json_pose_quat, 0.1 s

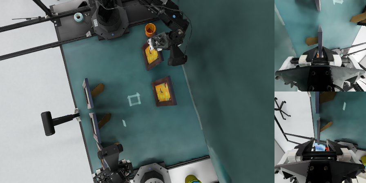R -154 -254 234, -36 1 -93, 93 -1 -36, 52. L 195 209 169, -32 0 -95, -95 1 32, 13. Camera 36 2 940, 1 4 -100, 97 -26 0
{"right": {"position": [-0.154, -0.254, 0.234], "rotation": [0.134, -0.701, -0.689, 0.126], "gripper": 0.052}, "left": {"position": [0.195, 0.209, 0.169], "rotation": [0.113, 0.693, -0.703, -0.114], "gripper": 0.013}}

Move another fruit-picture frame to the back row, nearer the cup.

{"right": {"position": [-0.154, -0.254, 0.233], "rotation": [0.132, -0.700, -0.690, 0.125]}, "left": {"position": [0.191, 0.210, 0.166], "rotation": [0.111, 0.692, -0.704, -0.119], "gripper": 0.000}}
